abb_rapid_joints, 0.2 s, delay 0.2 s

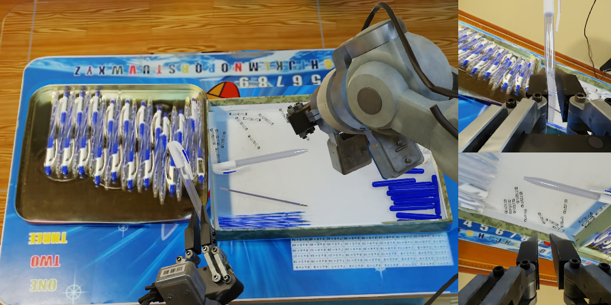R joints 19 49 -63 86 -77 47 -24, 637 -110 90, 45 25 -86, -51 86 -1, 13. L joints 52 -69 36 -104 -30 -22 -67, 492 14 97, 100 5 -7, 7 -91 41, 9. Camera 88 -18 916, 51 0 -86, -1 -100 0
T_ROB_R: MoveAbsJ [18.7,49.1,-63.2,86.4,-76.7,46.5,-23.6], vmax, fine, tool0;
T_ROB_R: g_MoveTo 12.6;
T_ROB_L: MoveAbsJ [51.6,-68.8,36.3,-104.3,-30.3,-21.6,-67.1], vmax, fine, tool0;
T_ROB_L: g_MoveTo 9.2;

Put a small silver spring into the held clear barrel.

T_ROB_R: MoveAbsJ [27.1,60.4,-77.3,74.8,-69.2,46.5,-18.2], vmax, fine, tool0;
T_ROB_R: g_MoveTo 12.0;
T_ROB_L: MoveAbsJ [51.7,-68.8,36.1,-104.3,-30.1,-21.5,-66.9], vmax, fine, tool0;
T_ROB_L: g_MoveTo 0.0;
